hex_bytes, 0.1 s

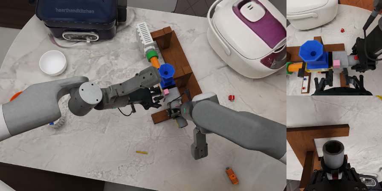R 114 765 198, -14 95 27, -94 -4 -33, 34. L 44 701 233, 74 61 27, 34 1 -94, 24. Camera 949, 0 95 31, 100 0 0

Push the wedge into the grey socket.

7F88047FC7F97E8800533800800800800800800A86
